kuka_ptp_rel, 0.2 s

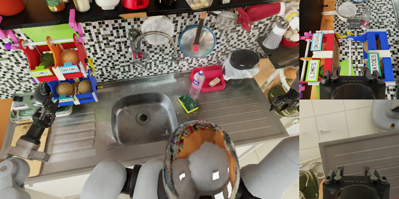R joints -96 -72 7 83 -61 45 48, 442 -492 302, 0 0 -100, -12 99 0, 48. L joints -21 71 62 -124 6 -41 -9, 270 516 481, 99 -14 8, 8 3 -100, 55. Camera -108 80 1127, 54 7 -84, 12 -99 0

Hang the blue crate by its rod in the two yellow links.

END
